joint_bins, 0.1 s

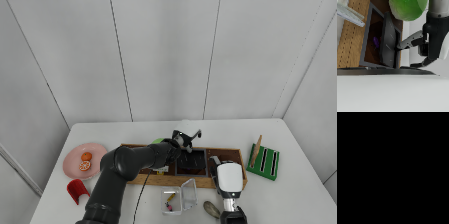R joints 2 -1 10 -14 -88 7 -11, 468 -139 131, 72 48 -49, 54 4 84, 19, tips -58 133 172, -53 175 165, -41 122 106, -58 127 97, -85 124 93. L joints -84 4 -127 42 -42 8 25, 604 -92 91, 15 -25 -96, 79 -56 27, 74, tips -4 106 189, -5 200 181, 5 124 115, 24 129 113, 45 130 116. Camera 13 36 834, 74 -1 -68, -2 -100 -1

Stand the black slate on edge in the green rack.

130 132 126 128 128 126 126 67 128 128 128 128 128 128 128 128 128 128 128 128 128 128 128 128 128 128 128 128 128 128 216 128 128 128 128 128 128 128 128 128 128 128 128 128 128 128
